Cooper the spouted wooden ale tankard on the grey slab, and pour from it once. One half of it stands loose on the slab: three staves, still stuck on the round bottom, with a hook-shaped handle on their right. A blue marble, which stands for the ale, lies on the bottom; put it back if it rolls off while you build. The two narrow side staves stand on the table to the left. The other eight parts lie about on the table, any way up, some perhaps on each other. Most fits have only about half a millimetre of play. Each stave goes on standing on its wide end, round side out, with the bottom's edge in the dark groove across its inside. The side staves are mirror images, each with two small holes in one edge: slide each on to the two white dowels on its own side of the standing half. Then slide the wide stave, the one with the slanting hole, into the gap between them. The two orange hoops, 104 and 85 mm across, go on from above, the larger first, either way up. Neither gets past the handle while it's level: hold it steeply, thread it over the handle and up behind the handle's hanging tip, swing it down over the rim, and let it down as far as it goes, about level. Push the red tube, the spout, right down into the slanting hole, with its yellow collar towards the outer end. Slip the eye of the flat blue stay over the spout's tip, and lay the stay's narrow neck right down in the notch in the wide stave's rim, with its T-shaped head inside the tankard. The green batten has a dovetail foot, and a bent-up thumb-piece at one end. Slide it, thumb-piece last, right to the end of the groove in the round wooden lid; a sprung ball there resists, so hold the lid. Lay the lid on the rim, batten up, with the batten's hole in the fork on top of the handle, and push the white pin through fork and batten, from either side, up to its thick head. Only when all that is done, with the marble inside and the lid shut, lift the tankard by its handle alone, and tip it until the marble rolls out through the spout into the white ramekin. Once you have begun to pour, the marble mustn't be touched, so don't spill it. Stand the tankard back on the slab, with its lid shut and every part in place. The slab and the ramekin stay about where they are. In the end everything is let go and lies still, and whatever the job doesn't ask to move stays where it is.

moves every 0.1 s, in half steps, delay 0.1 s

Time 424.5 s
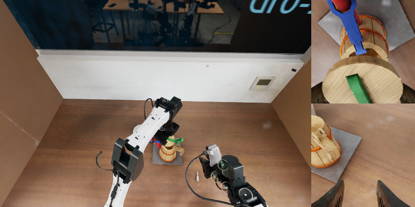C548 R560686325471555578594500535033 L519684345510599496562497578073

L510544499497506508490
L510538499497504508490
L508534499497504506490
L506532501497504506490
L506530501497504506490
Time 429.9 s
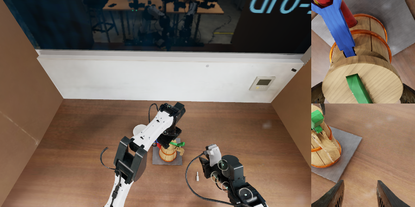C548 R560686325471555578594500535033 L522692345507600496565499576073

L494520495
L494520495494500502490
L494520495494500502490
L496520494494500502490
L496520494494500502490
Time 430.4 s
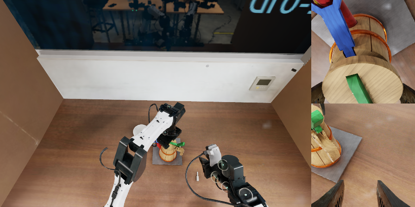C548 R560686325471555578594500535033 L522692345507600496565498576073

L496520494494500502490
L496520494494500502490
L496518496494500504490
L496518498496500504490
L496516498496500504490
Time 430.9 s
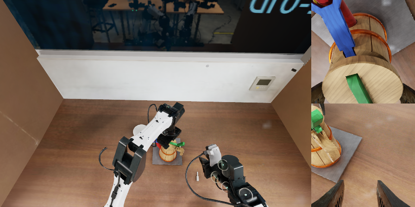C548 R560685325471555578594500535033 L522693345509600496564498577073

L496516498496500504490
L496516498496500504490
L496516498496500504490
L496516498
L498516498
L498516498
L496516498
L498516498
L496516498
L496510498
L496506498
L496500498
L496496498
L496494498
L496494498
L500492502
L502484504
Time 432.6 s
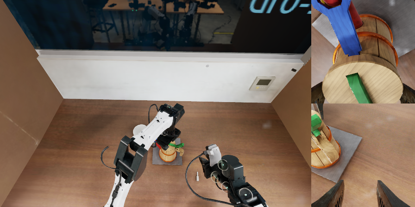C548 R560685325471555578594500535033 L521694344506600492564502577073

L502486504
L502488504
L502488504
L502488504
L502486504
L502486504
L502486504
L502486504
L502486504
L502486504
L502486504
L502486504
L502488504
L502488504
L502488504
L502488504
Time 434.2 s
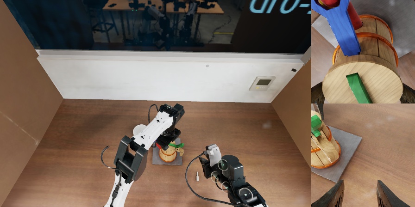C548 R560685325471555578594500535033 L521695344506600492564502577073

L504488502
L504488502
L506488501
L506490501
L504494502
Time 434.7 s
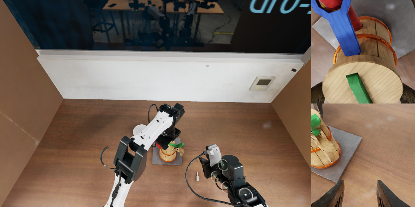C548 R560685325471555578594500535033 L520694344505600494564502577073

L504496500
L504496500
L504498500
hold
hold
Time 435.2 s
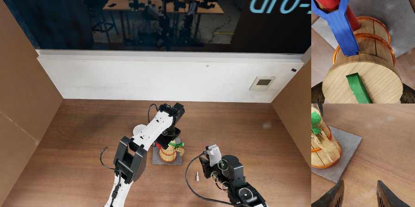C548 R560685325471555578594500535033 L521693344506600494564501577073

hold
L504502498
L504506498
L504508498
L504510496
L505514494
L505516494
L503516492
L499516490
L499516490
L499518490
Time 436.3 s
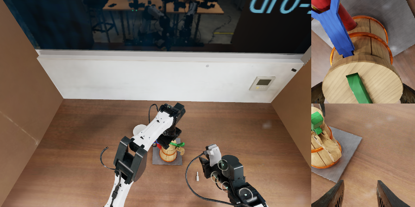C548 R560685325471555578594500535033 L522693345507600495565499576073

L497514492
L498510494
L498508494
L498508496
L498506496
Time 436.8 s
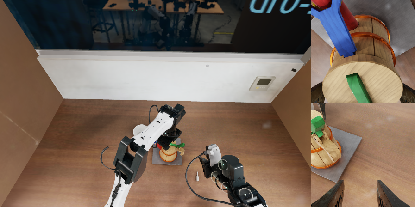C548 R560685325471555578594500535033 L522695344506600494564500577073

L500504498
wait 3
L500504500
L500506500500502502490
L500508498500500504490
L502510500
L500508500
L498508502
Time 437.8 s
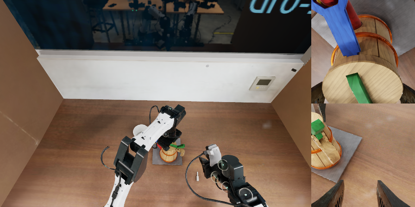C548 R560685325471555578594500535033 L522695343506600494565501576073

L500508502
L498508502
L498508500
L498508500
L498506500
L498506500
L498504500
L498504500
L498504500
L498504500
L498504500
L498504502
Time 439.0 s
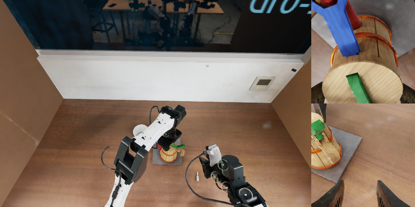C548 R560685325471555578594500535033 L522695343506600494564501576073

L498504502
L500504502
L500504502
L500504502500500500520
L500502502500500500520
L500500500500500500513
hold
L498476502
